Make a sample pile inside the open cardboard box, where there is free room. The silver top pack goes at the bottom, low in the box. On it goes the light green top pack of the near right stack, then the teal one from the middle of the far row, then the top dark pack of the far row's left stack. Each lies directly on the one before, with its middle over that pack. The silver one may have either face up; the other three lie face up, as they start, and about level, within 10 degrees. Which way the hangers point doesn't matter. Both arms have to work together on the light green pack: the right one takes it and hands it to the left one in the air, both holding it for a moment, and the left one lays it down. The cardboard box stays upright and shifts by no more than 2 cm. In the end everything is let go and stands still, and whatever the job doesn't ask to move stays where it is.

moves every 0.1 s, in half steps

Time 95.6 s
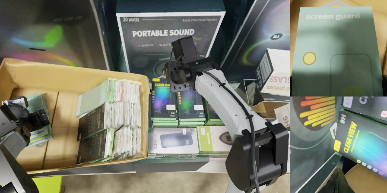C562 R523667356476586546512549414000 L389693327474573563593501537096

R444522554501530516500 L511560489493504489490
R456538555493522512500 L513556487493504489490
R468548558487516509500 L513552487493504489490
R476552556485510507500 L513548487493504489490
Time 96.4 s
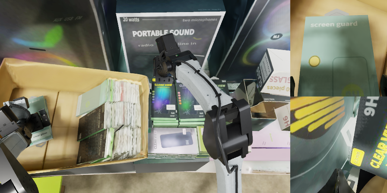C562 R514680370475587543501544410000 L389695326474573563593501537097

R498540532 L509530493495504492500
R502536526 L504508498496504494500
R505524512496504500500 L498480504498504496500
R504514504 L491460511502504500500
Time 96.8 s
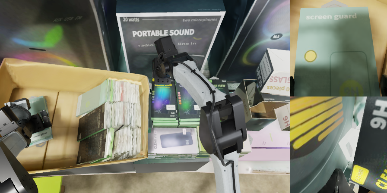C562 R514686372475588541500543410000 L390697325477576560593499537097

R504508500498502500500 L489454515506504502500
R504508500 L489444517508504505500
R504508500 L491446511506502502500
R504508500 L493448510506502502500
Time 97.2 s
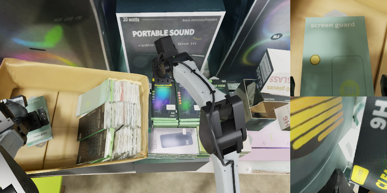C562 R514686372475588541500543410000 L390691326477576561593499537097

R504508500 L491450511506502502500
R504508500 L493458512506502502500
R504508500 L493466512506502502500
R504508500 L495480508504502500500
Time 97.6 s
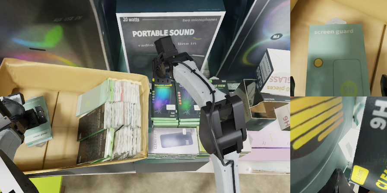C562 R514686372475588541500543410000 L390687326476575562593500537097

R504506500 L498490504
R504506500 L500496504500502500500
R502506500 L502500502
R500504500
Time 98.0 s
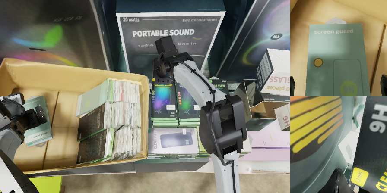C562 R514686372475588541500542409000 L390687326476575561593500537097

hold
hold
hold
hold
R501504492494500502500
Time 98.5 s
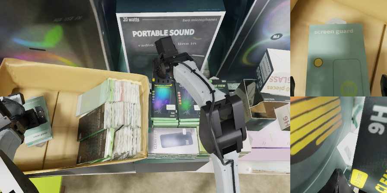C562 R514687372476588540500542409000 L390687326476575561593500536097

R499506484490498503500
R497502488492498505500
R497498492493498508500
R497500488491498507500
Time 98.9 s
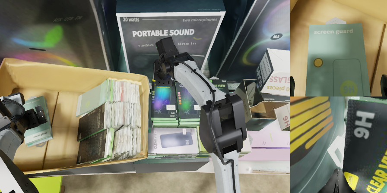C562 R515688370474589537499538407000 L390687326476575562593500536097

R497500484491498507500
R495502482489496507500
R495504482490496505500
R493502487494496504500
